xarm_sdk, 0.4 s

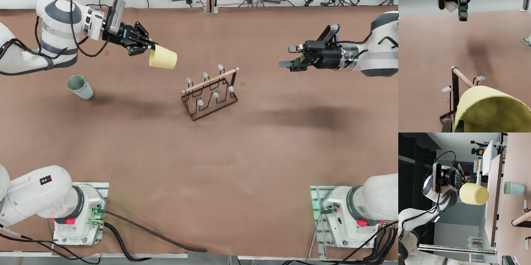R 460 -239 323, 0 100 2, 8 2 -100, 85. L 521 204 310, -7 -88 -47, -100 8 1, 3. Camera -45 25 1040, 32 3 -95, 0 -100 -3
right.set_servo_cartesian([459.9, -238.8, 323.3, -88.8, -4.6, 0.1])
right.set_gripper_position(849)
left.set_servo_cartesian([520.5, 203.9, 310.3, 179.2, -61.8, -93.8])
left.set_gripper_position(30)

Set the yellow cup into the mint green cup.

right.set_servo_cartesian([453.4, -248.6, 320.5, -90.2, -4.1, 0.3])
right.set_gripper_position(848)
left.set_servo_cartesian([509.4, 289.9, 297.8, 174.0, -48.3, -89.5])
left.set_gripper_position(0)
